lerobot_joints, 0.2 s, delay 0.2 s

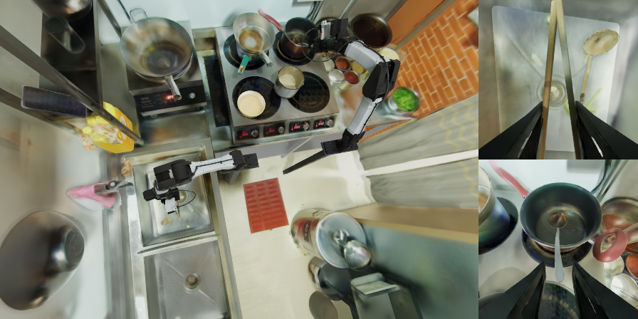R joints 8 119 99 -24 1 0, 566 -226 496, 71 8 -70, 12 -99 1, 40. L joints 99 159 90 -20 -17 -89, -115 707 121, -30 -2 -95, -13 99 2, 45. Camera -185 423 1288, 21 -13 -97, -19 -98 9
{"right_j1.pos": 7.6, "right_j2.pos": 119.3, "right_j3.pos": 98.8, "right_j4.pos": -24.3, "right_j5.pos": 1.0, "right_j6.pos": 0.2, "right_grip.pos": 41, "left_j1.pos": 98.7, "left_j2.pos": 159.0, "left_j3.pos": 90.5, "left_j4.pos": -19.8, "left_j5.pos": -17.4, "left_j6.pos": -88.6, "left_grip.pos": 46}

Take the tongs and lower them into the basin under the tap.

{"right_j1.pos": 7.6, "right_j2.pos": 122.7, "right_j3.pos": 100.9, "right_j4.pos": -22.8, "right_j5.pos": 0.6, "right_j6.pos": -0.5, "right_grip.pos": 41, "left_j1.pos": 98.7, "left_j2.pos": 170.7, "left_j3.pos": 98.3, "left_j4.pos": -16.1, "left_j5.pos": -17.3, "left_j6.pos": -88.6, "left_grip.pos": 0}
